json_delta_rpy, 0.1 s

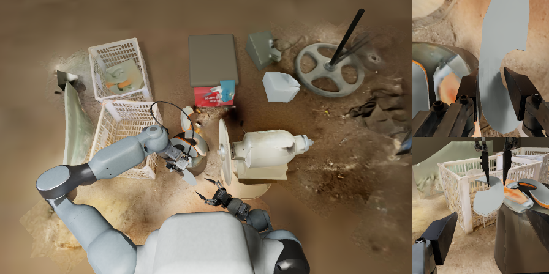R 272 4 288, 58 80 -18, 81 -58 1, 74. L 357 90 285, -19 -25 -95, -80 60 0, 27. Camera 80 -7 1442, 35 -2 -94, -5 -100 0

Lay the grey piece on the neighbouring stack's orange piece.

{"left": {"position": {"x": -0.3, "y": -0.4, "z": -0.3}, "grip": 0.00}}
